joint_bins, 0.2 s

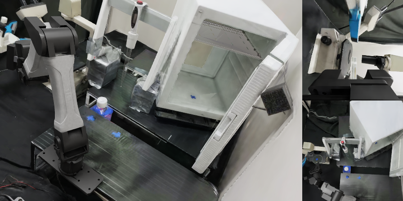R joints 70 119 50 52 42 -80, 295 376 81, 88 43 -21, 18 12 98, 18. Camera -374 -297 685, 75 26 -60, 51 -82 27

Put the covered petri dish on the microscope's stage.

123 133 137 122 123 128 44
